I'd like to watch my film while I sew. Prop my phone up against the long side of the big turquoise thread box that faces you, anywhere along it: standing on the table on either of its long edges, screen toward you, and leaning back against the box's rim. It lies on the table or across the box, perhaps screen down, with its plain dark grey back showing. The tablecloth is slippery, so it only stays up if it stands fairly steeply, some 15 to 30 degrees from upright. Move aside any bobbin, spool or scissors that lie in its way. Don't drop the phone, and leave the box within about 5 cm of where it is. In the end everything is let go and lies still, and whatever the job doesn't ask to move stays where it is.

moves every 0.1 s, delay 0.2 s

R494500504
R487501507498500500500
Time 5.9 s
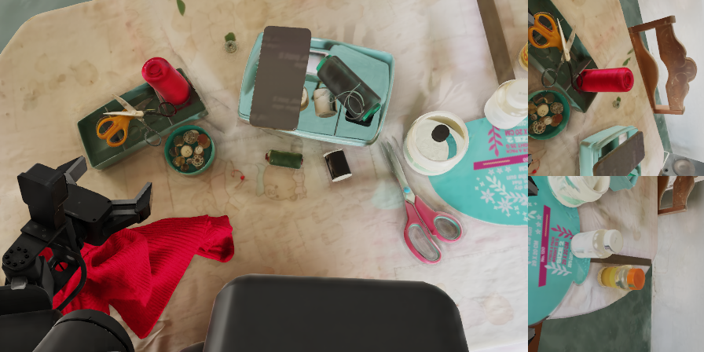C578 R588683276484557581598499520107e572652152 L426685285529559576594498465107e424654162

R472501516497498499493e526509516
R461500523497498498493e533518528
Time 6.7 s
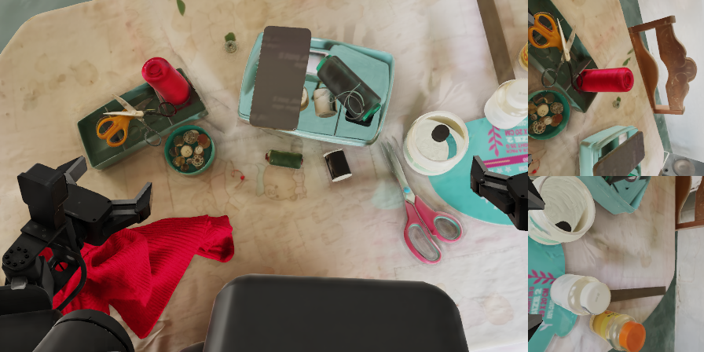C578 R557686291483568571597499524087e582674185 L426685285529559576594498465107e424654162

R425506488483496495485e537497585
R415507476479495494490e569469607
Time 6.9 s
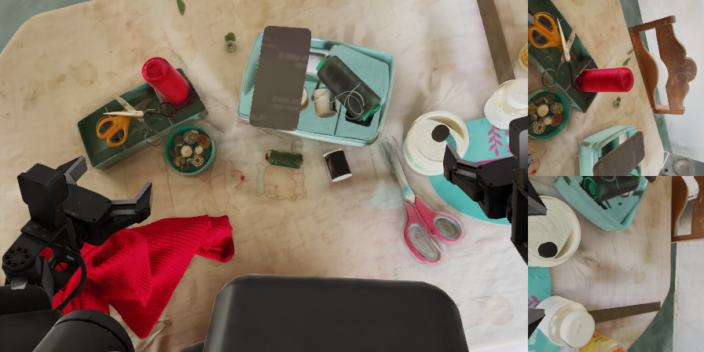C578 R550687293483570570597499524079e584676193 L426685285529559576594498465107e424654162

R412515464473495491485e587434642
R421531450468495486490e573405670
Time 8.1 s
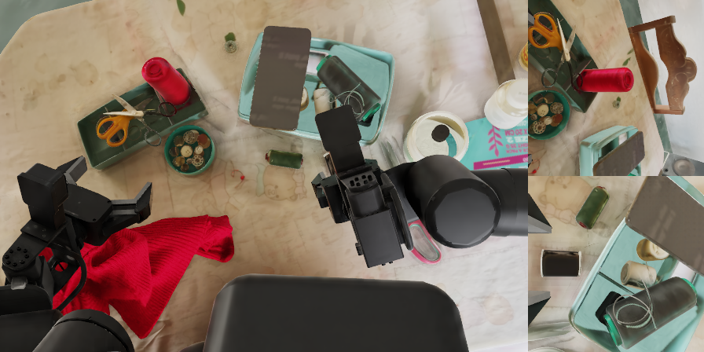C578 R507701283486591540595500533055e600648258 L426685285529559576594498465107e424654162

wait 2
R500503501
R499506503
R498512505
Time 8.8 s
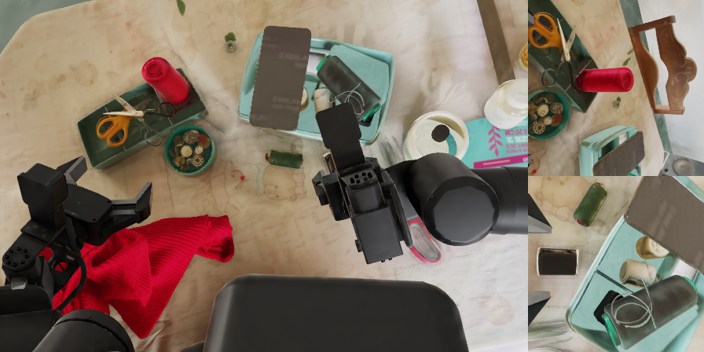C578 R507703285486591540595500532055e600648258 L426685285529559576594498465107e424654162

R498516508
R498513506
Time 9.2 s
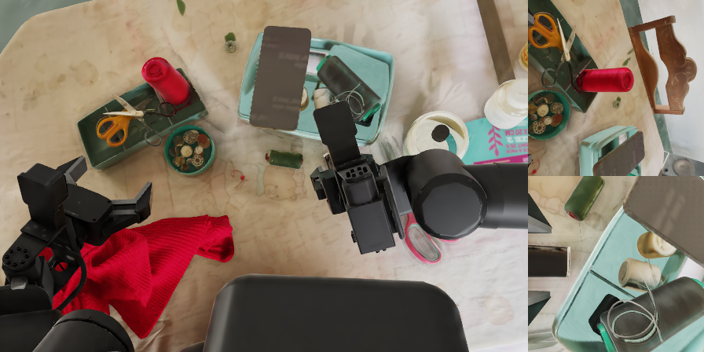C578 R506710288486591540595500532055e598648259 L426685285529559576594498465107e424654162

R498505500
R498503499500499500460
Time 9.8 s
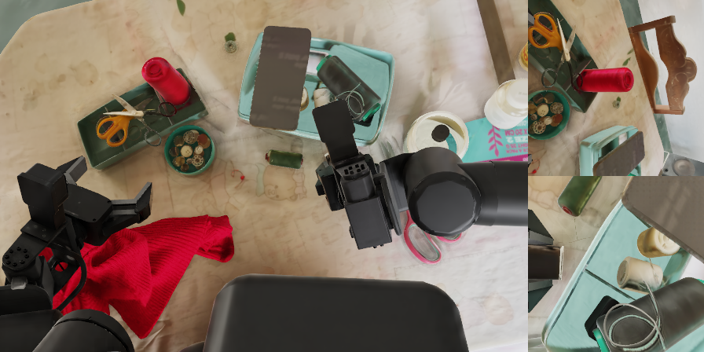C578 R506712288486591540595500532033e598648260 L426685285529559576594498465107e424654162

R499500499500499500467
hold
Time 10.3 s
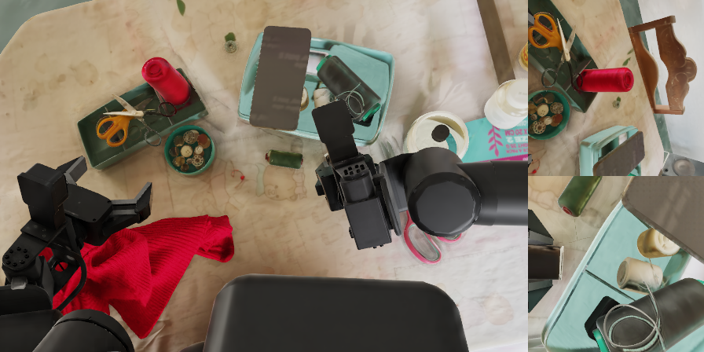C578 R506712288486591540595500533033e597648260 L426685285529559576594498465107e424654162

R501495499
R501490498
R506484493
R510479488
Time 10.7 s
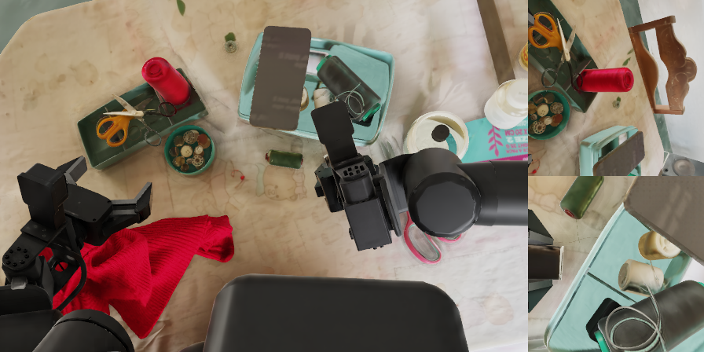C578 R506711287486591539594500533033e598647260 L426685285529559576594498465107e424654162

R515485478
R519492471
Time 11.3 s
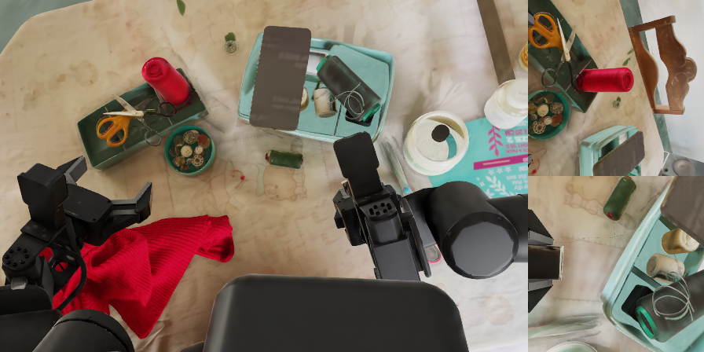C578 R514707274486590541594500533033e606646254 L426685285529559576594498465107e424654162

R502511497
R503507500
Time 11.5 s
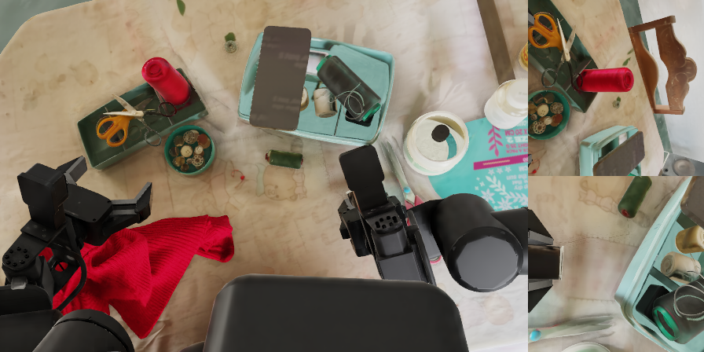C578 R514710272485590540594500534033e607646252 L426685285529559576594498465107e424654162

R502503501
R502502501
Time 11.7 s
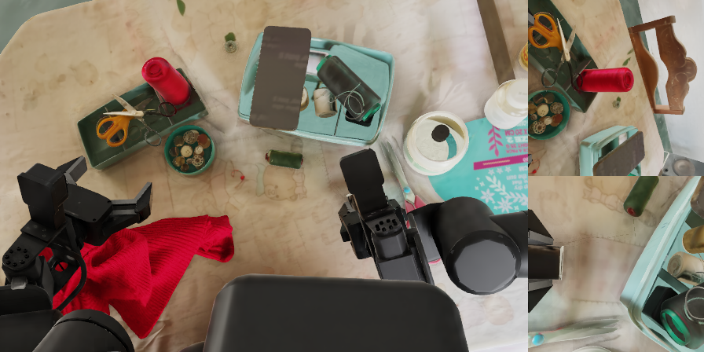C578 R514712272485591540594501534033e607647252 L426685285529559576594498465107e424654162

hold
hold
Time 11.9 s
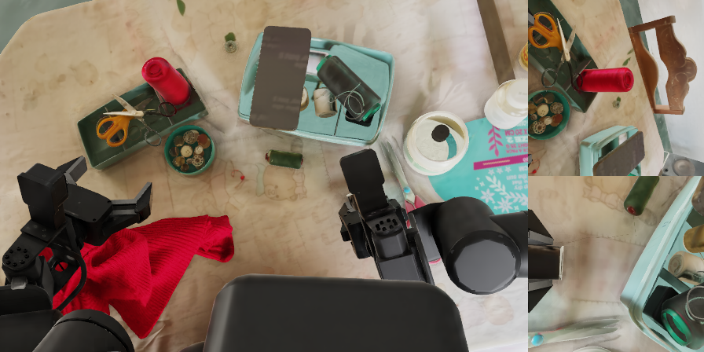C578 R515712272485591540594500534033e607647252 L426685285529559576594498465107e424654162

R501501500500501499521 L506501503499500500500
R501500500500501499521 L512502507498499501500
R500498500500500500519 L525503515496499501500e478514522
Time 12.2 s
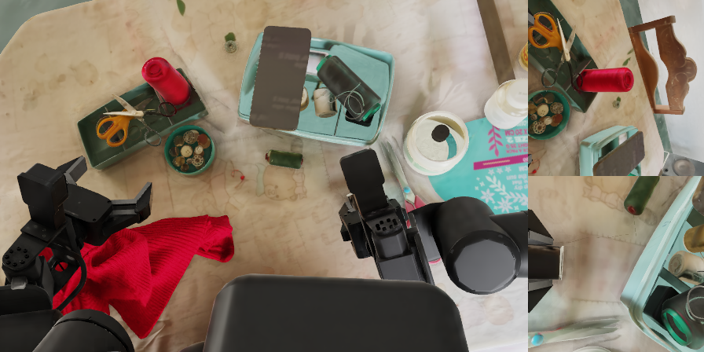C578 R515712272486591540594500533034e607647252 L427686285529559575594498466107e424655163

R500496500500500500506 L536505520495499501500e475525538
R500487501 L547506525494500502493
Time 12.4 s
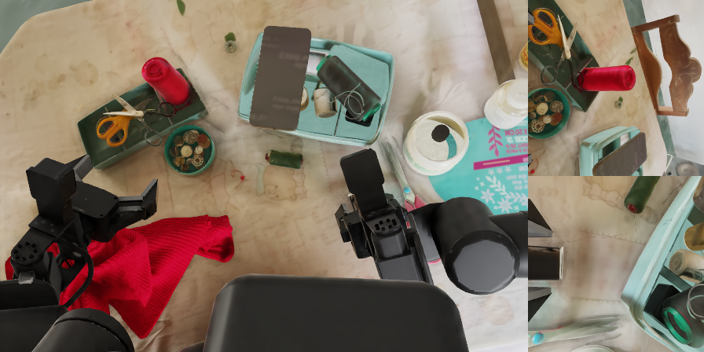C578 R515712272486591540594500533052e607647252 L430687288526562574595498468107e421658167

R500478502 L555506530493500501493
R502468506502497500500 L558502528494500501491
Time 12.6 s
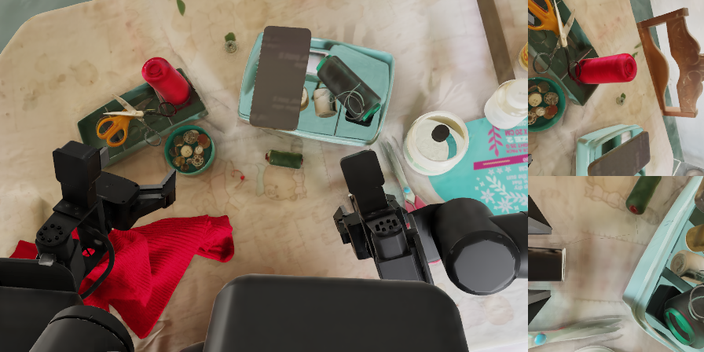C578 R515711271486591539594500533053e607647252 L438690291523568570596498470106e419666178

R502478506502497500500 L538495517496500500495
R503475509503497499500 L533500510490499502500e479509570
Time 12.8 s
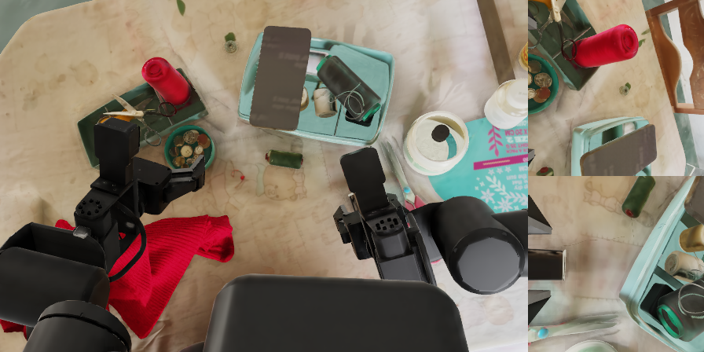C578 R515705271486591538594500535053e608645253 L450691297522570567596498471099e420674191

R508473511504490497500e508470513 L536502502483495506494e455494581
R511468520507483496500e512458513 L552501493476494507494e428471603
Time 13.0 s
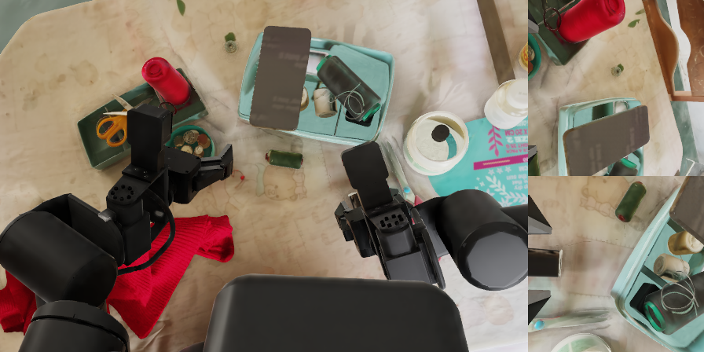C578 R516702271486591538593499537053e609641254 L455692298522572566596497471097e419677200

R517472526509478494500 L558503477467491509490e393419644
R518475529510476494500 L554516457456488514493e401378679
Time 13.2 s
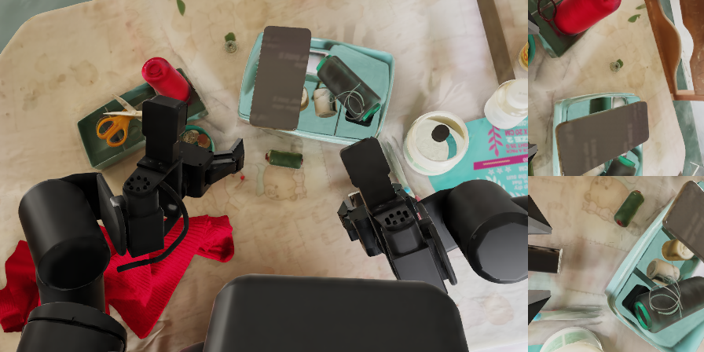C578 R518696274483590540588496548053e611634256 L464689301524571566595495471093e413676210

R520476531510476493494 L526544445450485522493e432372669
R519477532510476493494 L495567443447479531500e462379647
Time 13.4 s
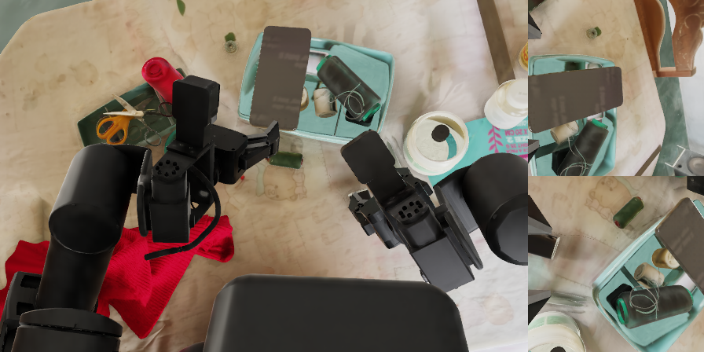C578 R521692278478589541577490563053e614626257 L483679302536569563592485464087e405671227

R517479529509479494494 L465583455452476536500e475395613
R516481526508482494500 L445588470460475538500e483413583
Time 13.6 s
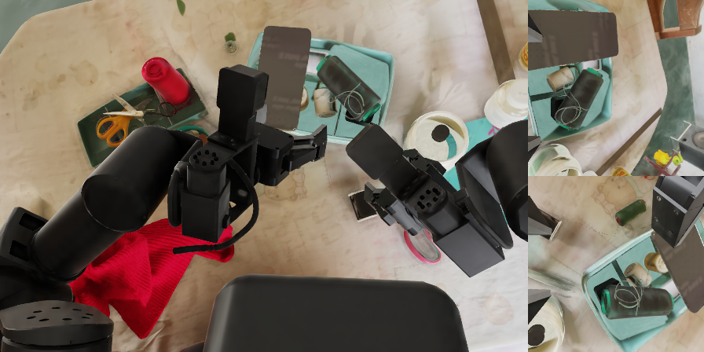C578 R524688283475588541563483576049e617620256 L497678295542575551589478460084e401663244

R511486518506487496500 L436579484470477535500e487430557
R507489514505492498500e504496494 L442561496482482527500e491449535
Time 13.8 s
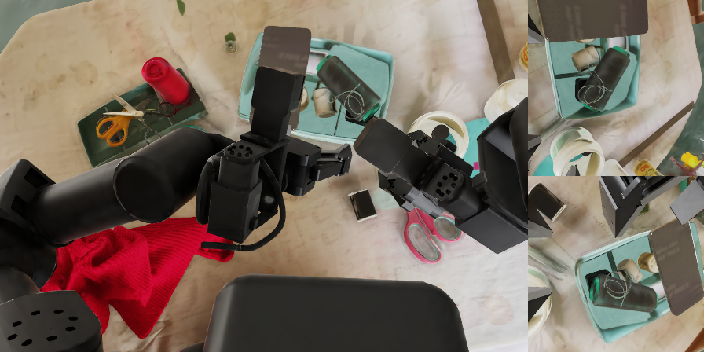C578 R528685288472587541551477583047e618615255 L498687289531588537593481468084e399653257

R503494506503496499500e502501497 L462532503493490516500e495471517
R500497502 L487508502499497505500
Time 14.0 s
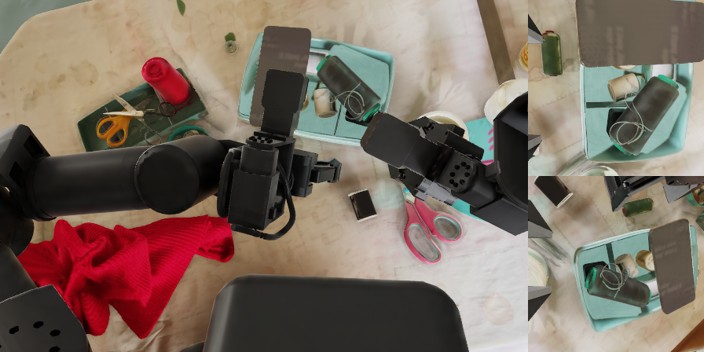C578 R529683291471586542545473585047e619614254 L487700288509596526598496483084e397644264

hold
hold
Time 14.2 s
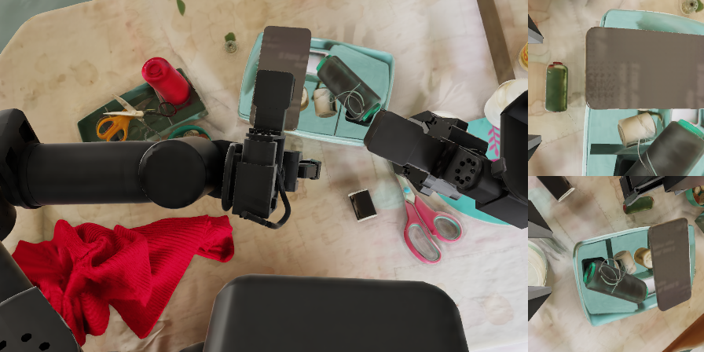C578 R529682291471586543544473585047e619614253 L483702289504597526599500486084e397641266

hold
hold
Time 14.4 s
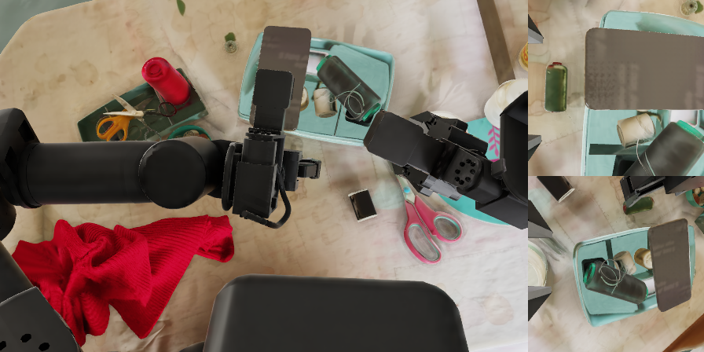C578 R529682291471585543544472585047e619614253 L483702288504597525599500486084e397641266

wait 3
L500504501
L500507502
L501514503
L502519505e504498505
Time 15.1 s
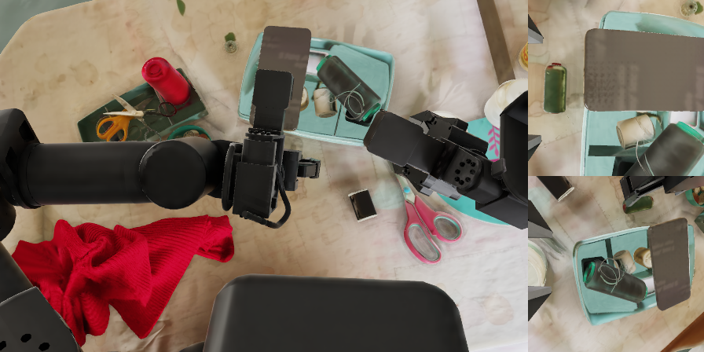C578 R529682291471585543544472585047e619614253 L483703289503597526599500486084e397641266

L502521504e504498506
L500519506
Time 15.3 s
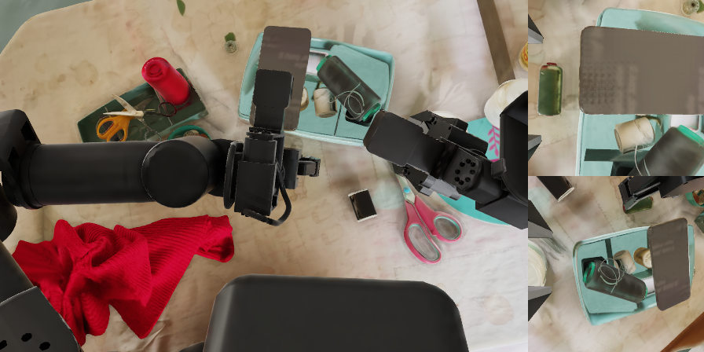C578 R529682291471585543544472585047e619614253 L483707290504597525599500486084e397641266

L501516504
L501513502
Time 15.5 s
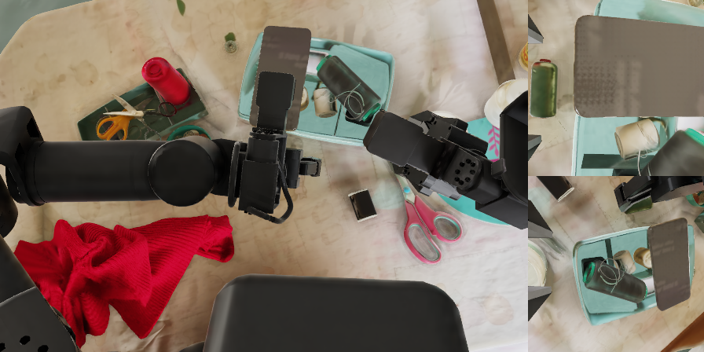C578 R529682291471585543544472585047e619614253 L483711291504597526599500486084e398641267

L502508500
L502506500
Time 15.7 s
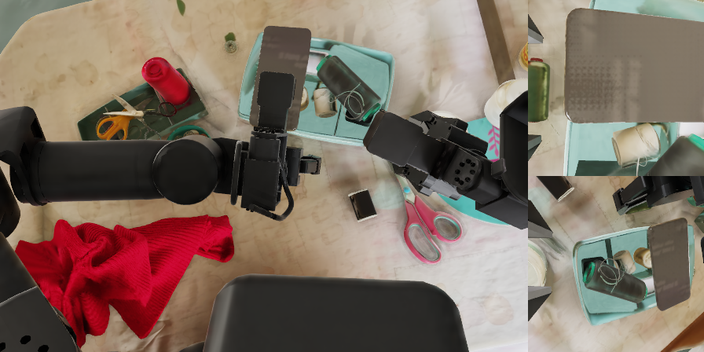C578 R529682291471585543544472585047e619614253 L483713292503597526599500486084e399641267

L502503500500501500460e502495505
L501502499500501500460e501494505
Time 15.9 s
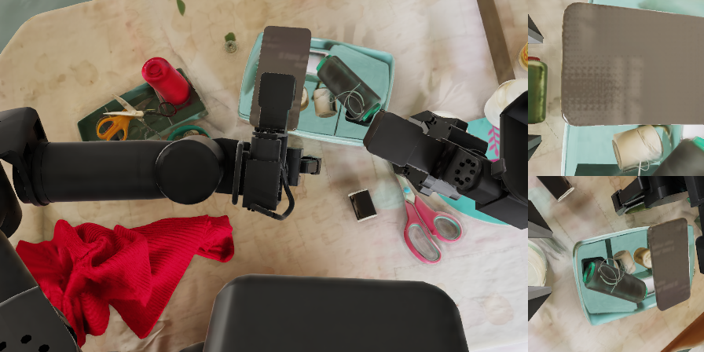C578 R529682291471585543544472585047e619614253 L483714292503597526599500486084e399642267

L501499501500501500460
L502499500500501499460
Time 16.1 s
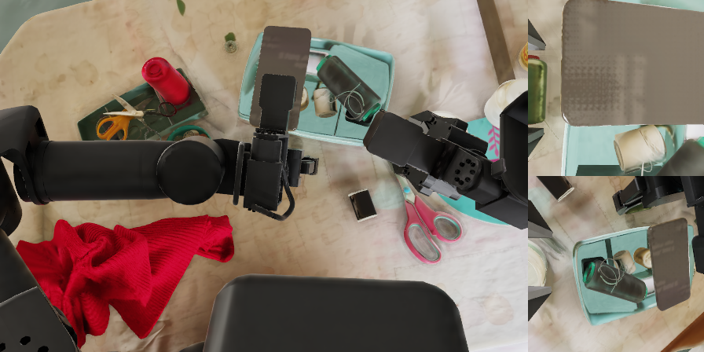C578 R529682291471585543544472585047e619614253 L483715292503597526599501486062e399641268

L502499500500501499460
L501500500500500500460
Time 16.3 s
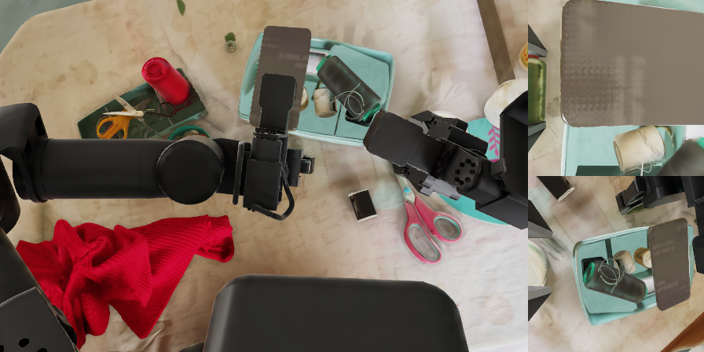C578 R529682291471585543544472585047e619614253 L483715292504597526599500486062e399640268

hold
hold
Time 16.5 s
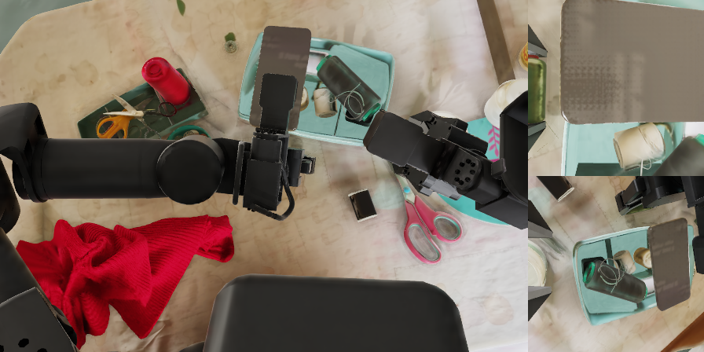C578 R529682291471585543544472585047e619614253 L484715292504597526599500486062e399640268

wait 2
L500496498
L500491497
L498486490
L495483485
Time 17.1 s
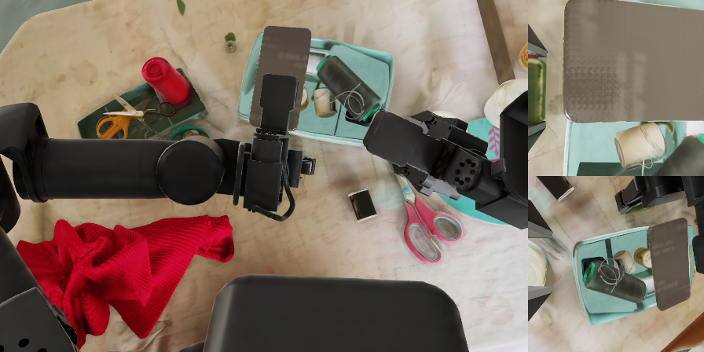C578 R529682291471585543544472585047e619614253 L484714291504597525599500485062e399640268

L493489473
L492495466e489499489
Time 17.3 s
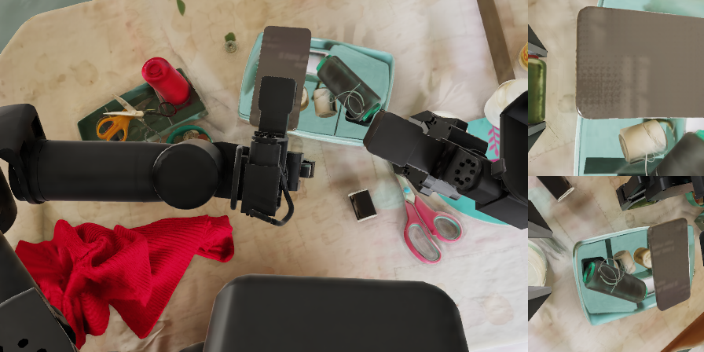C578 R529682291471585543544472585047e619614253 L483710288503597525599500486062e397640267

L492505465e492501490
L493511471
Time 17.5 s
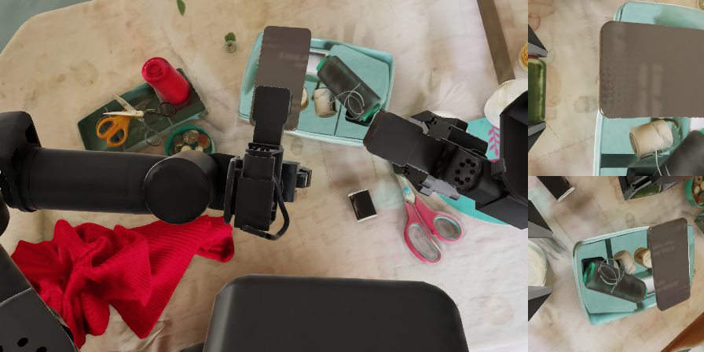C578 R529682291471585543544472585047e619614253 L482709282504596526599500486062e395639265

L495514482
L496514489
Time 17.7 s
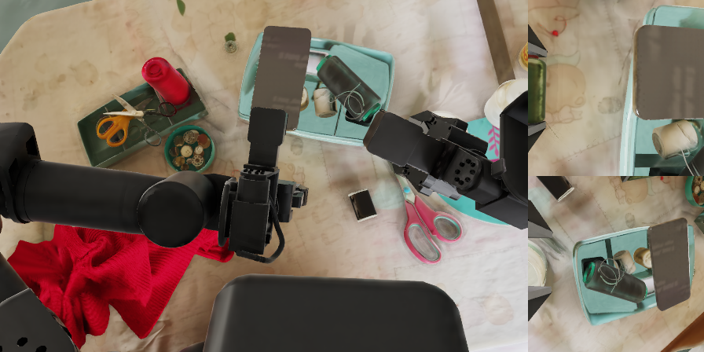C578 R529682291471585543544472585047e619614253 L480710277504596527599500486062e394640264

L498509497
L498506498
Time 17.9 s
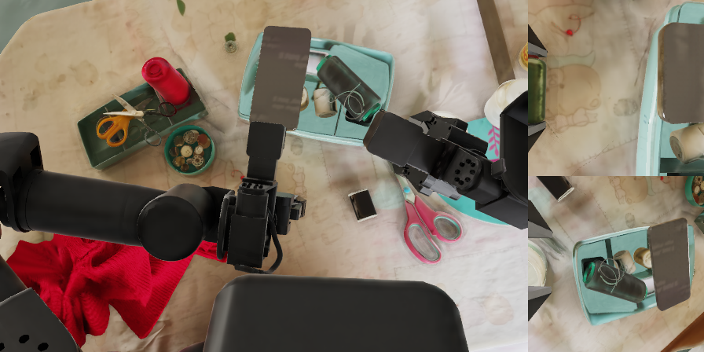C578 R529682291471585543544472585047e619614253 L480713274504596526599500485062e394641263

L499503500
Le501496504
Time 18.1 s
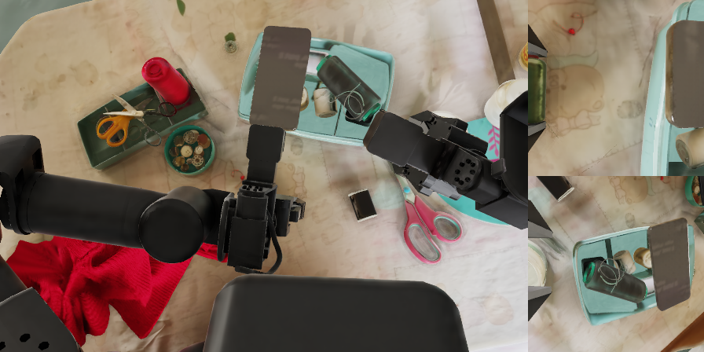C578 R529682291471585543544472585047e619614253 L479714274504597526599500486062e394642262

Le501496504
hold
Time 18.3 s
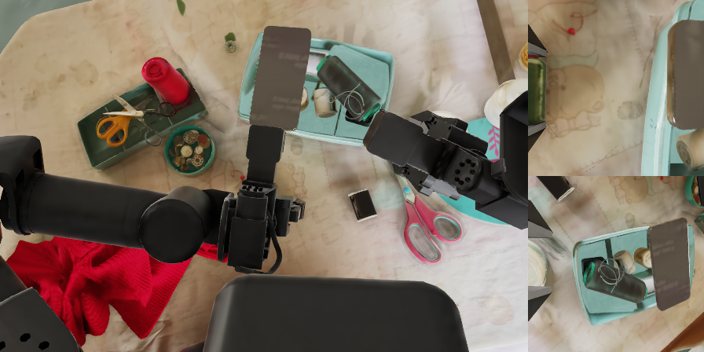C578 R529682291471585543544472585047e619614253 L479715274504597526599500486062e394641263

hold
hold
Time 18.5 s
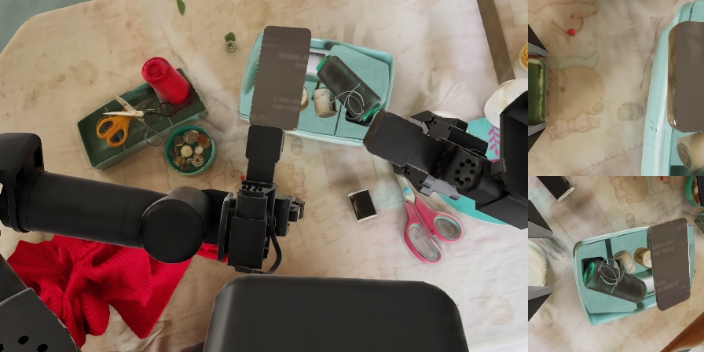C578 R529682291471585543544472585047e619614253 L479715274503597526599500486062e394641263

L501499499500500500521
L501499499500500500521
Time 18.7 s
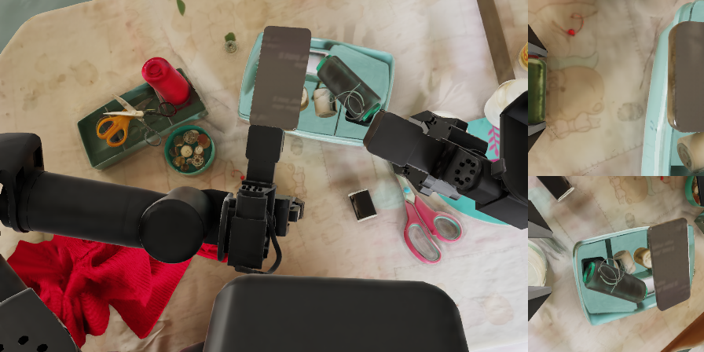C578 R529682291471585543544472585047e619614253 L479715274503597526599500486062e394641263

L500498500500500500518
L499496500500500500506
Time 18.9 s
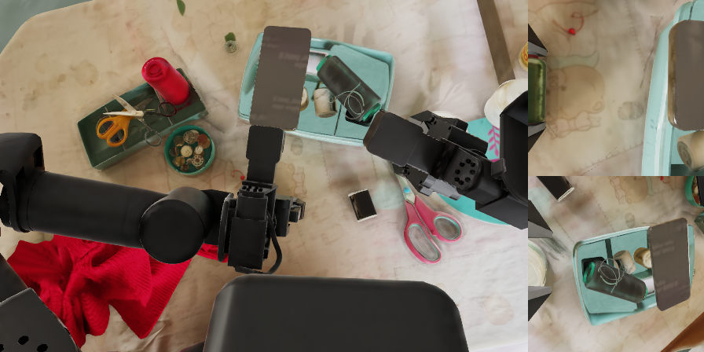C578 R529682291471585543544472585047e619614253 L479715274504597526599500486076e394641263

L499487500
L499480501e498487507
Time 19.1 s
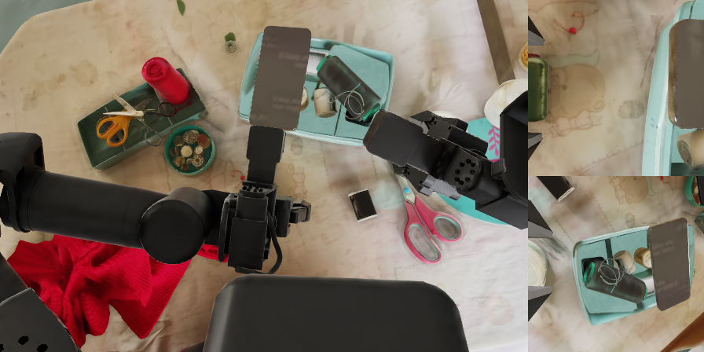C578 R529682291471585543544472585047e619614253 L480714274504597525599500485081e394641263

L501472509e498480511
L500467515499500500500
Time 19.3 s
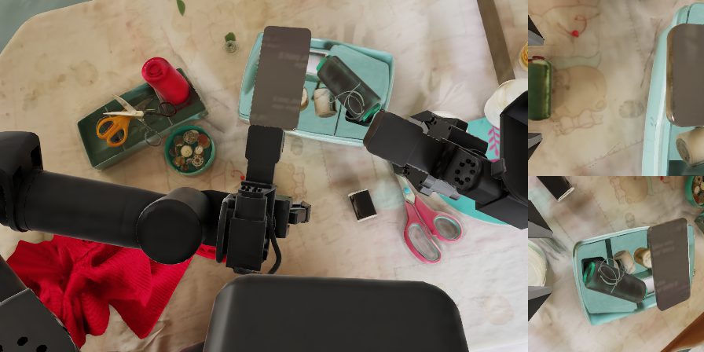C578 R529682291471585543544472585047e619614253 L480710273504597525599500486081e394638264

L502466530498500500500
L503468542497500501500
